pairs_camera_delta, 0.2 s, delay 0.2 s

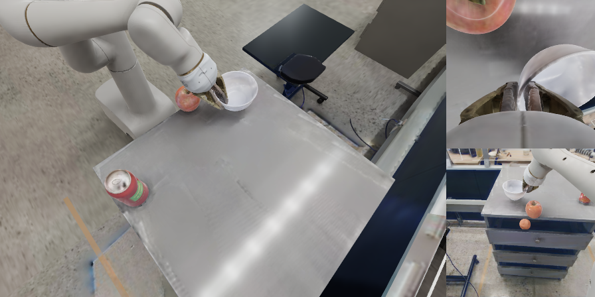R -3 -128 598, 49 47 73, 64 -76 6, 4. Camera 545, 1 -46 -89

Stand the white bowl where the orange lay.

position x=+5 y=+3 z=+18 rotation rx=+0.1 ry=-0.1 rz=+0.0 grip=-4
